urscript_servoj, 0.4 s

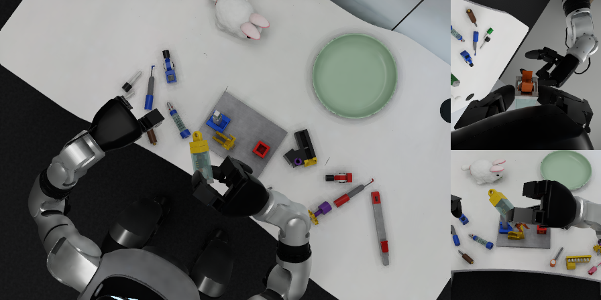R joints -47 -29 20 6 -45 -55 -29, 257 31 294, 15 91 -38, -52 40 76, 23, tips -10 59 134, -11 91 131, -47 33 64. L joints -10 43 19 -36 33 -2 -47, 277 175 233, 31 -24 -92, 76 -52 39, 30, tips 6 62 125, 8 100 132, 44 39 55. Camera 242 -26 1392, 6 4 -100, 50 -87 0
servoj([-0.8242, -0.5137, 0.3492, 0.0964, -0.7905, -0.9601, -0.5039]) # right
rq_move(193) # right
set_thumb([-0.010, 0.059, 0.134]) # right
set_index([-0.011, 0.091, 0.131]) # right
set_middle([-0.047, 0.033, 0.064]) # right
servoj([-0.1695, 0.7555, 0.3361, -0.6293, 0.5704, -0.0288, -0.8198]) # left
rq_move(174) # left
set_thumb([0.006, 0.062, 0.125]) # left
set_index([0.008, 0.100, 0.132]) # left
set_middle([0.044, 0.039, 0.055]) # left

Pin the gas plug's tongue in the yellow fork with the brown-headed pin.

rq_move(255) # right
servoj([0.3971, 0.6824, 0.4325, -0.8121, 0.8683, -0.2213, -0.7493]) # left
rq_move(157) # left
set_thumb([0.006, 0.063, 0.125]) # left
set_index([0.008, 0.099, 0.131]) # left
